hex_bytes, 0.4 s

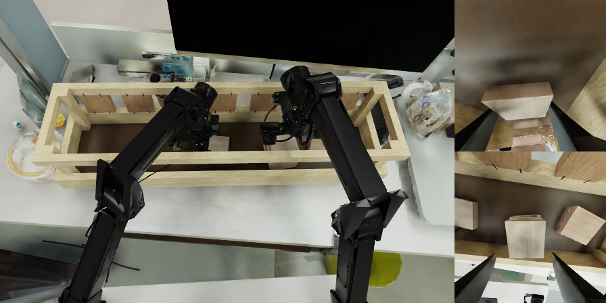R 181 730 415, -3 99 10, 98 1 17, 87. L -16 835 446, 32 95 1, 9 -4 100, 77. Camera 892, 3 89 46, 100 -3 0

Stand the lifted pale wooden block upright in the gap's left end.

8008008008008008000018438326806B78E2998954
